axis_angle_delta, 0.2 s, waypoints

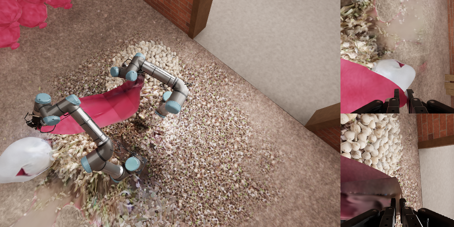R 274 -382 563, -29 -60 -74, -31 -68 67, 9. L 637 392 747, 30 64 -71, 30 64 71, 15. Camera -276 161 1927, 12 -23 -97, -89 -46 0

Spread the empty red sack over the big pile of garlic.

right position: 0.3 -2.3 0.2; rotation: 0.31 -0.56 0.76 1.0; gripper: 0.0
left position: 0.1 0.3 -0.6; rotation: -0.37 0.34 0.87 1.1; gripper: 0.0
